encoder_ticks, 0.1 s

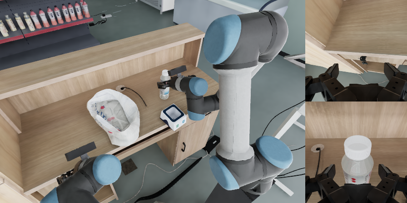R joints -193 -62 137 -224 -78 -7, 587 -281 127, 86 0 -50, 0 -100 0, 85. L joints -248 -119 157 -118 -48 -79, 339 285 100, 57 37 -73, 22 -93 -30, 85. Camera -66 184 777, 60 -35 -71, -51 -86 0
-153,1346,3607,-505,1155,1969,85,-779,696,3836,707,1499,1148,85

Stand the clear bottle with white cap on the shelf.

-151,1352,3603,-507,1153,1971,85,-779,696,3836,707,1499,1148,85
